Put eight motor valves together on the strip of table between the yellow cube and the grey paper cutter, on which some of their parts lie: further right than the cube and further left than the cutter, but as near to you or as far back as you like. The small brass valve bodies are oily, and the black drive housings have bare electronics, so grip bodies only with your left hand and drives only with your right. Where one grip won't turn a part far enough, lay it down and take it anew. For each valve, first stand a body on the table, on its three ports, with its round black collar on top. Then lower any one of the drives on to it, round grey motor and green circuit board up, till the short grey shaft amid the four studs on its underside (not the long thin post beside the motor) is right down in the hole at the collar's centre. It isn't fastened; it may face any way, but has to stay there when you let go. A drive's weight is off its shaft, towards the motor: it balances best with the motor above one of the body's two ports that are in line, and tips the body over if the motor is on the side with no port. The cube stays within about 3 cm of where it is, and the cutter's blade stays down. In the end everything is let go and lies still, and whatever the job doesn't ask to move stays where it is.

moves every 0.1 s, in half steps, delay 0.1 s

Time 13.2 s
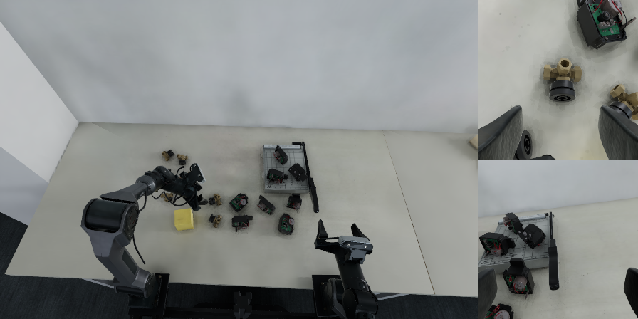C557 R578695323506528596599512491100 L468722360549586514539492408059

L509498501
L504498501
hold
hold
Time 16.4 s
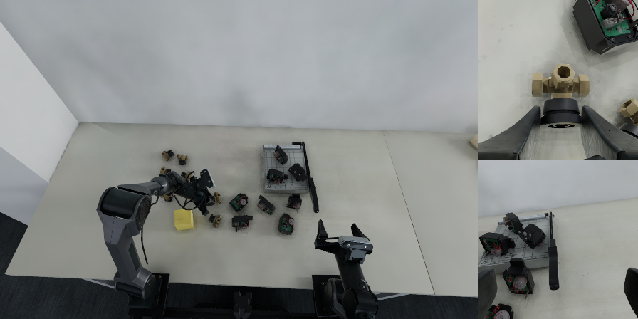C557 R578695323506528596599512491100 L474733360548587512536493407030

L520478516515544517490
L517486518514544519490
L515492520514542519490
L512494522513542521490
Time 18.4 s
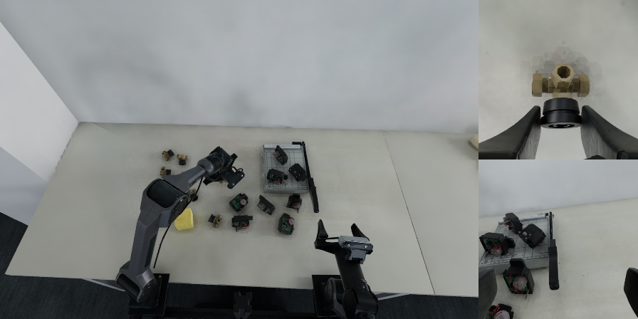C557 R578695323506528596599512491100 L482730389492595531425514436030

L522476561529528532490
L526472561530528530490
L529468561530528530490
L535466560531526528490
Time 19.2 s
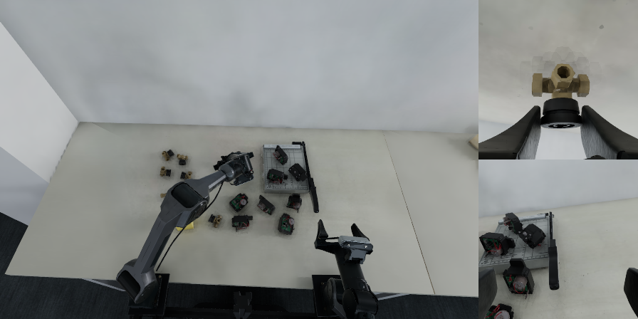C557 R578695323506528596599512491100 L491728404479578559406501465030

L508502520511504505490
L509502518511504502490
L512498515511504502490
L513494516510504499490
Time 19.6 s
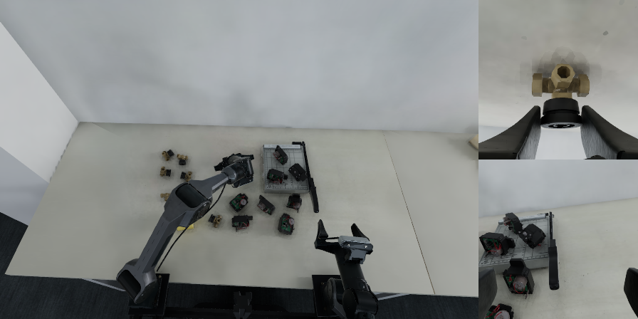C557 R578695323506528596599512491100 L491732405476575561406497466030

L515494517510504499490
L516500516509506501490
L514500514507504500490
L511500512506504499490
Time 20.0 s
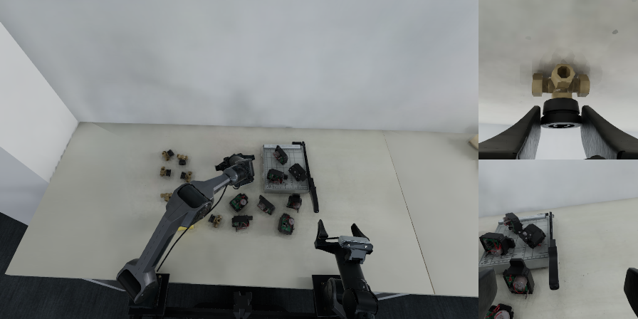C557 R578695323506528596599512491100 L492732406475573564405496468030

L510500509
L509500508
L509500508
L510500507
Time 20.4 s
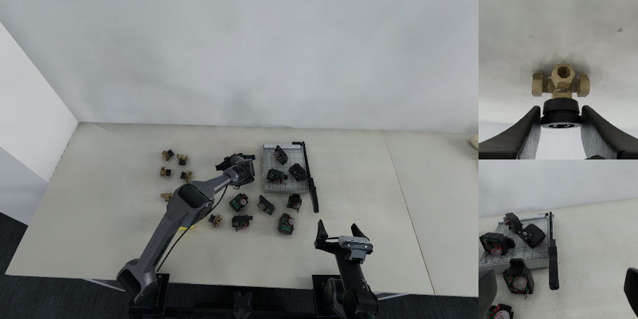C557 R578695323506528596599512491100 L492732407475572565405496468030

L508500506
L507500504
L507500504
L505500503
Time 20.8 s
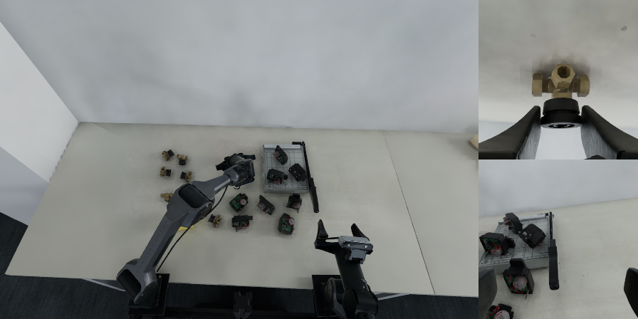C557 R578695323506528596599512491100 L493732407476572565405496469030

L505500503
L503500502
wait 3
L501500498
L499502497499498502490
hold
hold
L498502496499500502516
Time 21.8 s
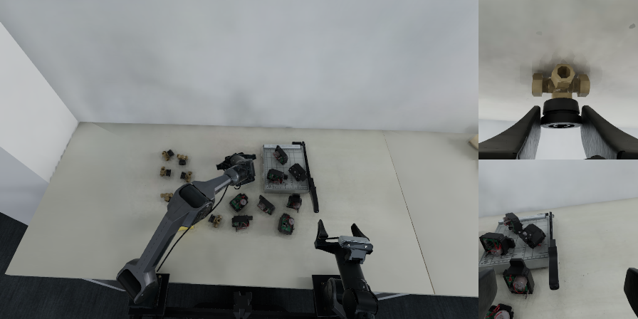C557 R578695323506528596599512491100 L493732408476571566405497469030

L496502495499500502516
L496500495499498502511
L492496494
L492496494
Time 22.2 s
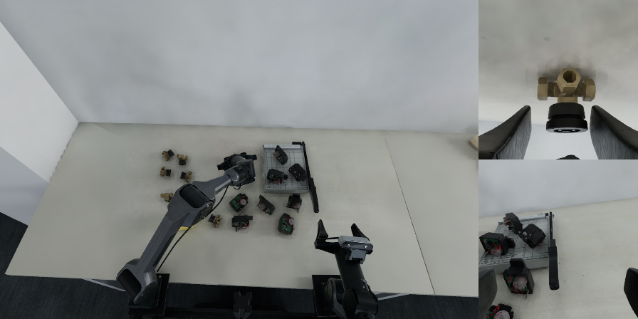C557 R578695323506528596599512491100 L494733408478572566404498470045

L491496496
L498468482
L504438469
L491428453493496500500
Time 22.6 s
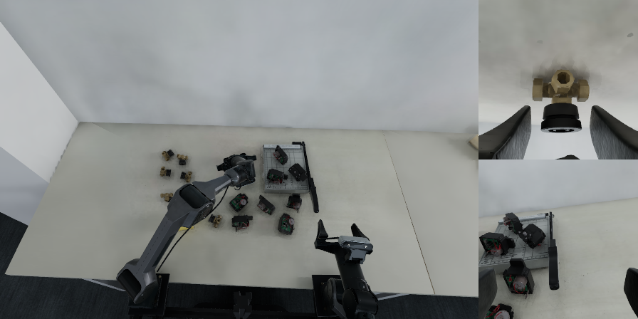C557 R578695323506528596599512491100 L494733407477572566405497469045

L474432446488492499500
L457446442484488502500
L444464440482486502513
L436476438480486501513
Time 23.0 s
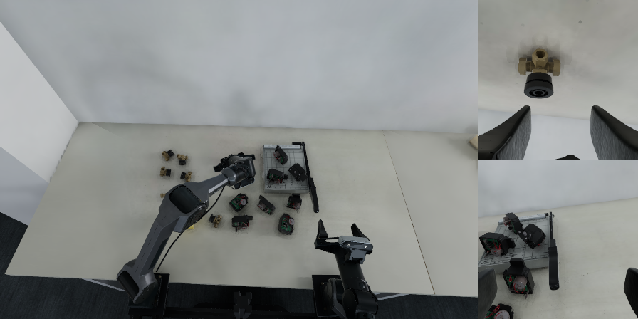C557 R578695323506528596599512491100 L490721397473576560407495464049

L433484438478484500506
L449488458486488500500
L447490457484488502500
L444488450483486500500
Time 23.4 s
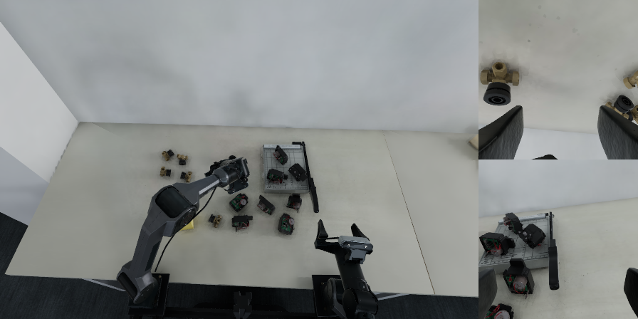C557 R578695323506528596599512491100 L482719387469581549409491458058

L437488440480484501500
L450490456486488500500
L450490452484488499500
L449492446482488498500
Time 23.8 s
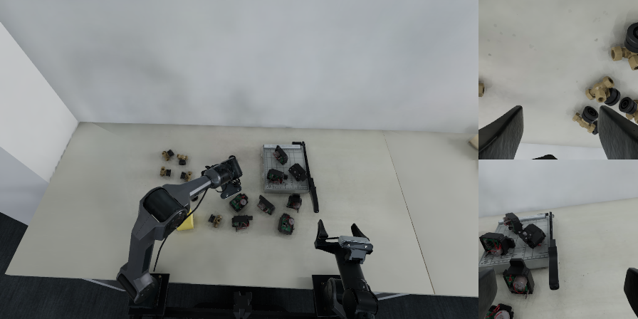C557 R578695323506528596599512491100 L474717378466585539413487453058

L448492441481488499500
L456492451486490500500
L462502463488492499500
L467512473491494499500
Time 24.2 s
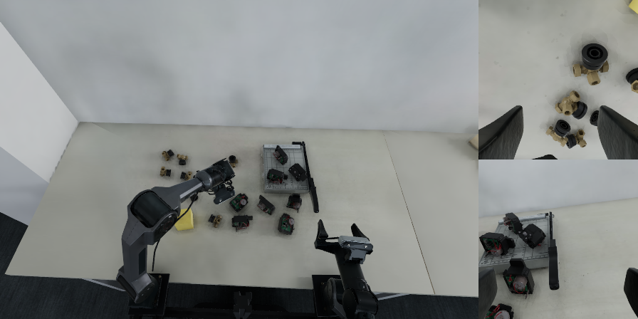C557 R578695323506528596599512491100 L468716370465589529416483449058

L470516480493494500500
L477514484494496498500
L484510492
L487508494
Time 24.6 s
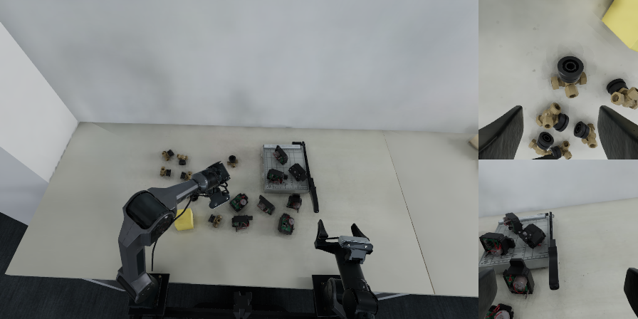C557 R578695323506528596599512491100 L463719365462590524418479447058

L489508495498498496500
L491508496
L489508498
L491506499
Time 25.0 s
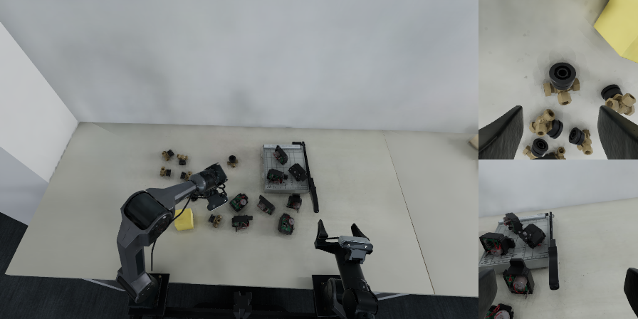C557 R578695323506528596599512491100 L461720363462590522418478447058

L494502501
L497500505
L498498506
L498498506
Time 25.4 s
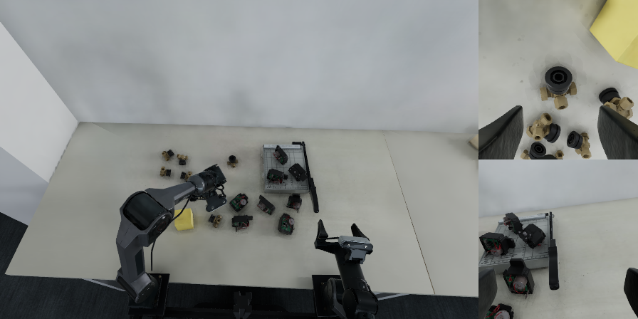C557 R578695323506528596599512491100 L460721362463590521418478448058

L498498506
L499498504
hold
hold
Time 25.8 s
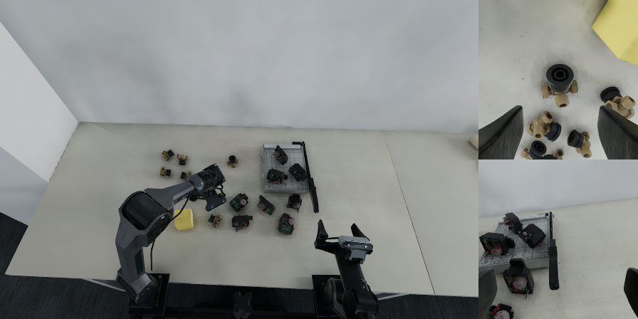C557 R578695323506528596599512491100 L460721363464590522418480447058

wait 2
L492524504
L486546507
L480564508
L478574512
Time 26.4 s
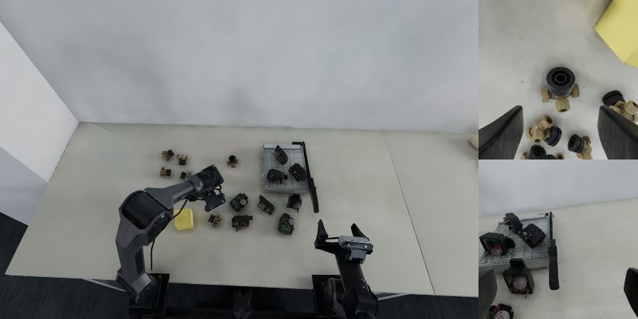C557 R578695323506528596599512491100 L460723363465591522418481447058

L482562509
L486550507
L489536505
L492528502
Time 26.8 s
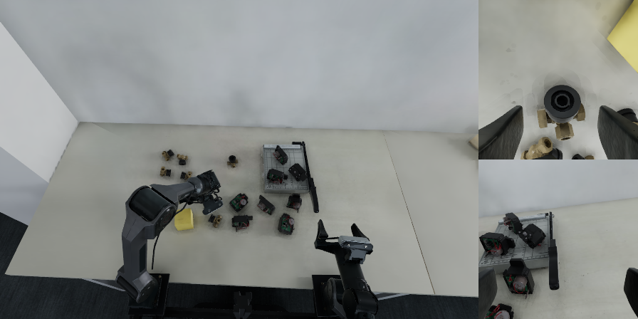C557 R578695323506528596599512491100 L456734365465591522418481446058

L494518501499502502485
L494512501499502502485
L496510502499500502492
L497508501
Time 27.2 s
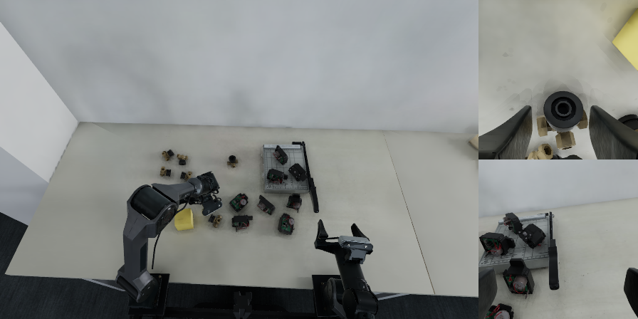C557 R578695323506528596599512491100 L456735365466591522418482446043

L496508499
L497508501
L497506501
hold
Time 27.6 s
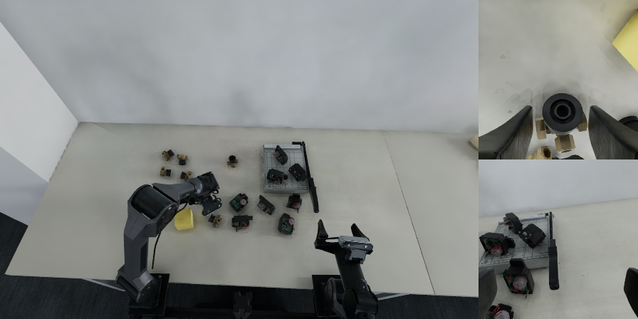C557 R578695323506528596599512491100 L456736365465591522418481447043

L499500502499500502474
L500500500500500500474
L502498501500500500486
L502498501500500500486
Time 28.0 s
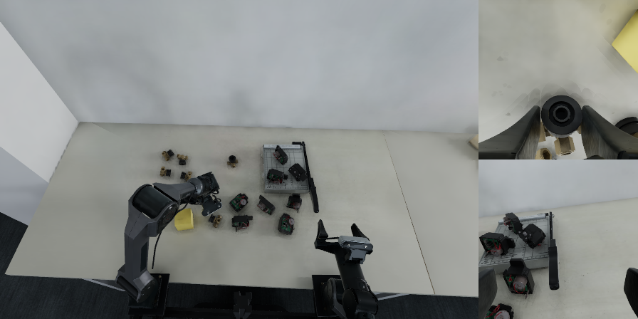C557 R578695323506528596599512491100 L455737365465591521418480447031

L502498501500500500486
L506470502499498497490
L509442501499494494490
L527446499494484484490
L543460497491474474490
L557480498488468468490
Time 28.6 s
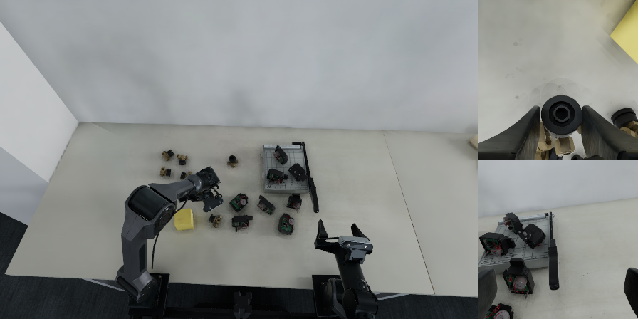C557 R578695323506528596599512491100 L458731365468593518420484443031

L563492499487466465490
L569498501486468464490
L571498502486470464490
L576492505485470461490
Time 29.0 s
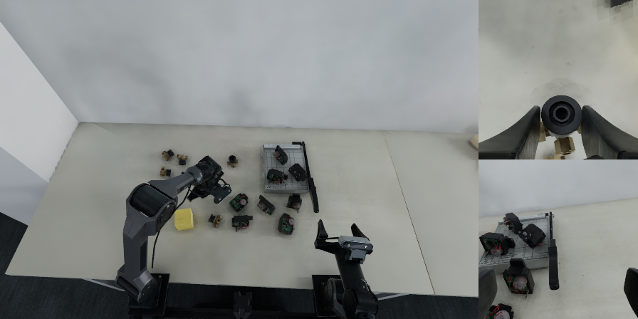C557 R578695323506528596599512491100 L468730366484598508430494429031

L578488509486472459490
L583482513485472458490
L584478515486474457490
L585476517486474457490
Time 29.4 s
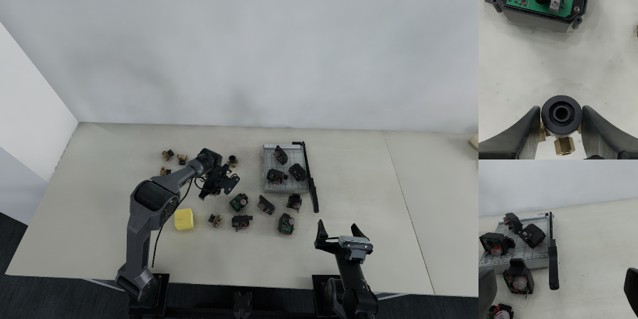C557 R578695323506528596599512491100 L479730368502600501441502419031

L586476519486476457490
L584478523486476457490
L583482524484476456490
L580484528484474456490
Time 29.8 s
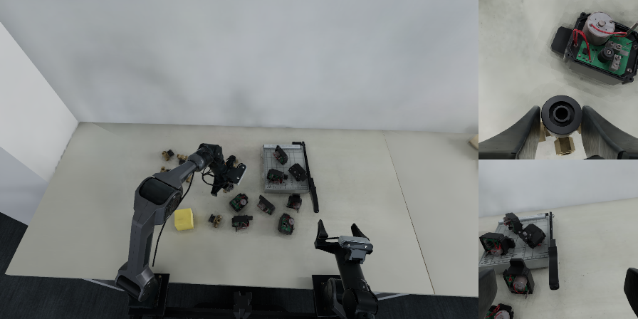C557 R578695323506528596599512491100 L492728372525597495455507411031

L578482531484474456490
L575478536487474455490
L573474542487474455490
L567468550490472454490
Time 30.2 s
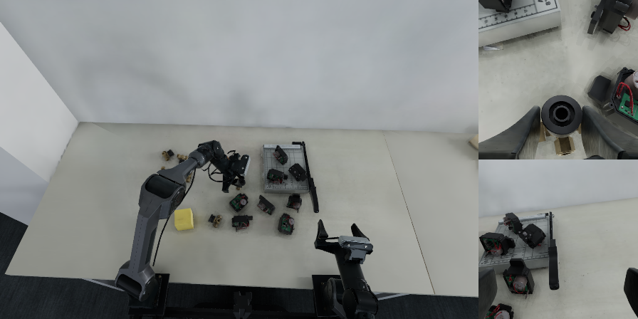C557 R578695323506528596599512491100 L503728377547588492470507405031

L564466555490470454490
L558464561491470456490
L552464559492472458490
L538466547495480468490
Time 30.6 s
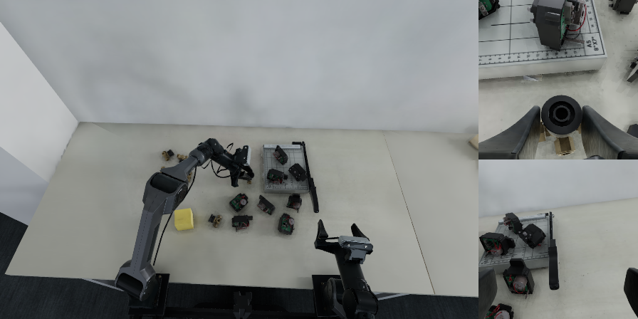C557 R578695323506528596599512491100 L513727385568573495489503401031

L527482535500486476490
L518494527502490482490
L514502522502492487490
L511502519502492489490
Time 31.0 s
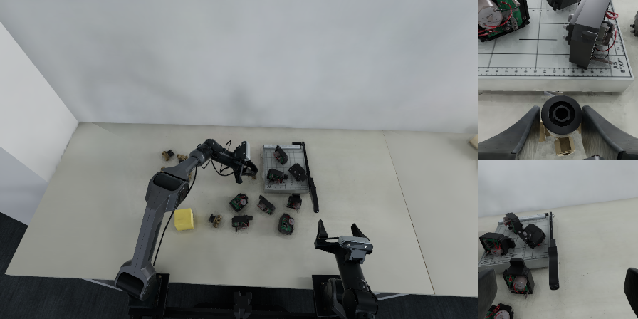C557 R578695323506528596599512491100 L517727390575566498497501400031

L512498518502494489490
L511492519504494491490
L512492518504494491490
L509492518504494491490
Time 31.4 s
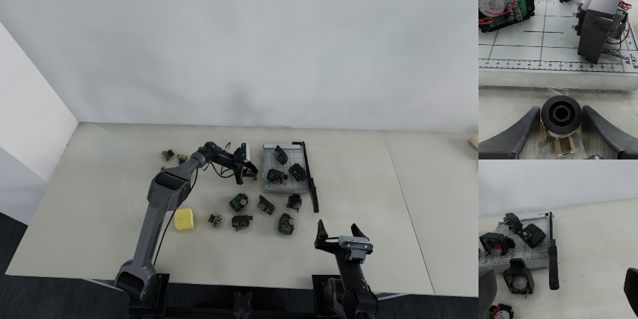C557 R578695323506528596599512491100 L517732391577563499499500400031

L510492517503494492490
L507490514503496492490
L505490513503496495490
L505492511
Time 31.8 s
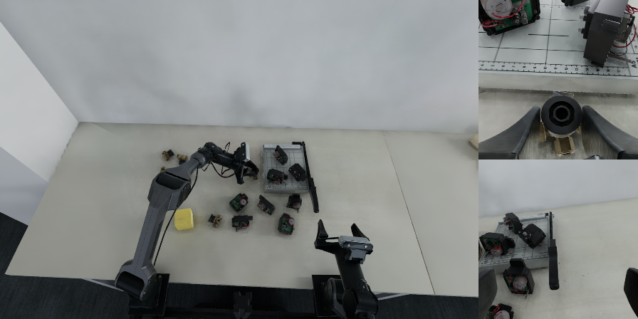C557 R578695323506528596599512491100 L518732392579562501500500400031

L505492511
L505490511
L504492508
L504492505
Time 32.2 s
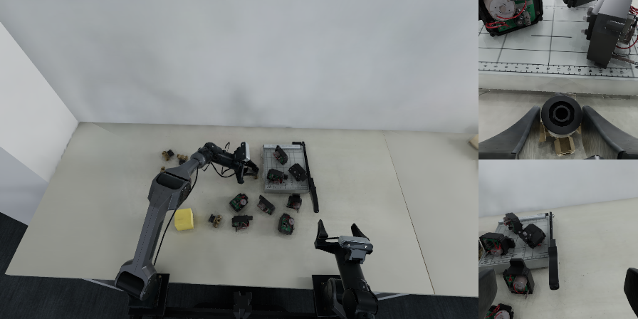C557 R578695323506528596599512491100 L518732393579561502501501400031

L503492502
L503492499
L501494498
L501494498
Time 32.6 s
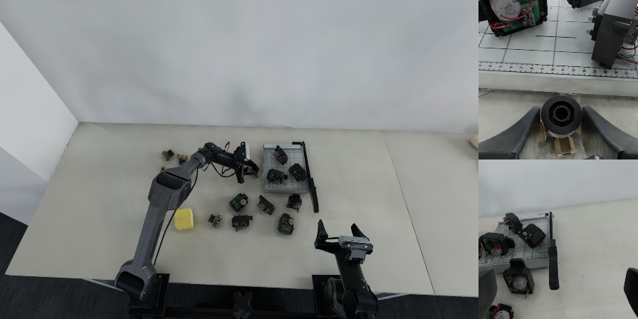C557 R578695323506528596599512491100 L518732393579561503502502400031

L501494498
L501494498
L501494498
L501496498
L501496498
L501496498
L501496498
L501496498
L501496498
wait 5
L500504500
L502508501
L502508501
L501508503
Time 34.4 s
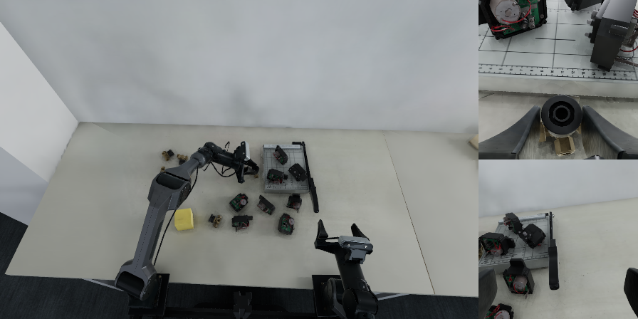C557 R578695323506528596599512491100 L518731393580560503502502400031

L499508502500500500515
L500510500497500501515
L499512497497500501511
L497514498
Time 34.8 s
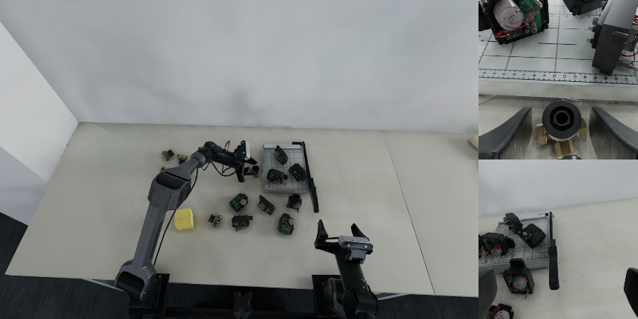C557 R578695323506528596599512491100 L519730394580560503502503400044

L497516498
L498516496
L498514496
L479484498
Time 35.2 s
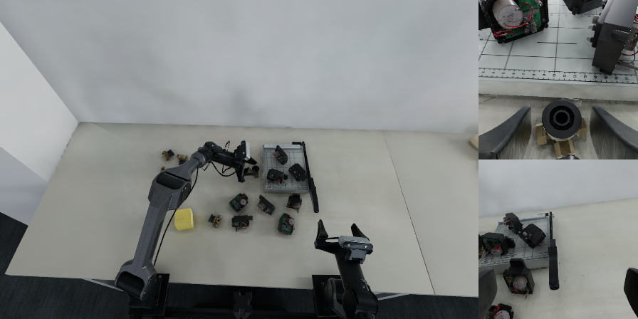C557 R578695323506528596599512491100 L519731394580560503502502400045

L462456499
L446444480500506507500
L439438466501510513500
L439448454500512517500
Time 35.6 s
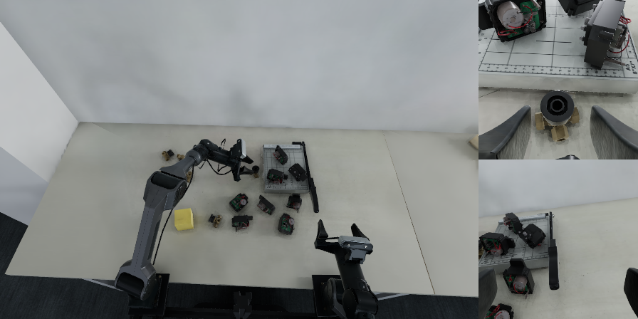C557 R578695323506528596599512491100 L514725392579561501500502400045

L441466441500516522513
L440478431500518524513
L440486428499520526506
L438490427499518526500
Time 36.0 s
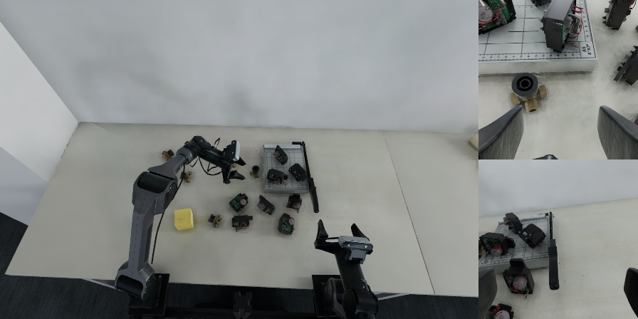C557 R578695323506528596599512491100 L505719383572569494491502400058

L436490430499518526500
L434492429498518528500
L452494453499512519500
L452494453498510518500
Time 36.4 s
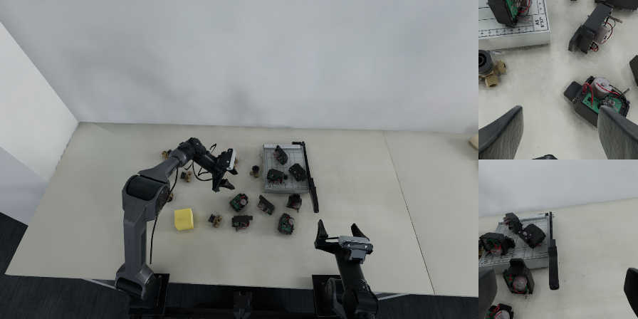C557 R578695323506528596599512491100 L496717372561578487480499402058

L446494447498512521500
L434492436498514525500
L451494455499510519500
L449496454499510519500
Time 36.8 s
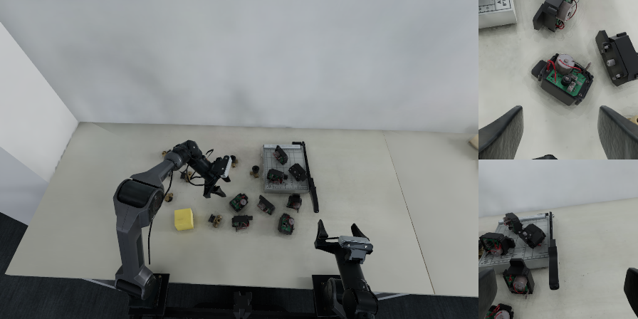C557 R578695323506528596599512491100 L488716363551584482473496404058

L444496450498510521500
L440496445498512521500
L446496454498510518500
L458508462495508514500
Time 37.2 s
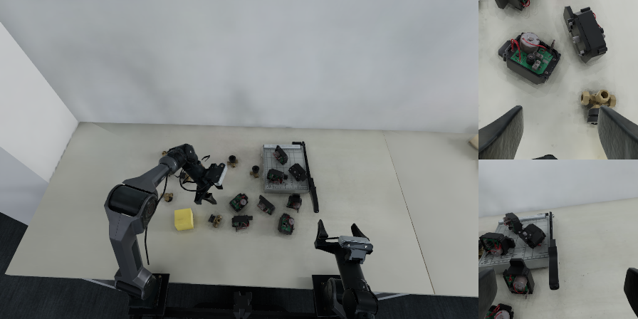C557 R578695323506528596599512491100 L480715355542588478467492406058

L468516469494508513500
L476518472493506510500
L478516475494506508500
L481514478496506507500
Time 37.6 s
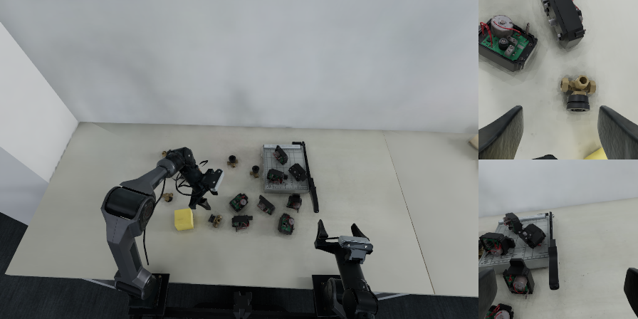C557 R578695323506528596599512491100 L476717351536590474465487407058

L483512482496506507500
L485512483496506507500
L486512481496506507500
L485514480494506506500
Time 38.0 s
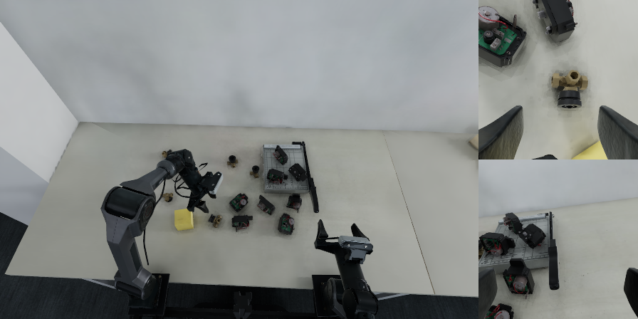C557 R578695323506528596599512491100 L475719349534590472464485408058

L487512484495504504500
L489510488498504503500
L491508492
L493506493
